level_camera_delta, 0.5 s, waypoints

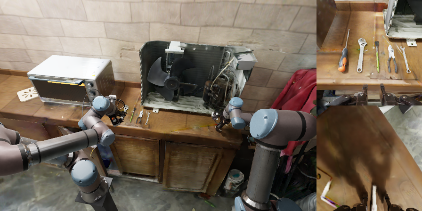R 455 1054 859, -12 99 12, -73 0 -68, 29. L -267 871 823, 8 85 52, 99 0 -15, 23. Camera 1069, 0 69 73, 100 0 0

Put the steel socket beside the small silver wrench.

R500487502501500500471 L500500500500500500499
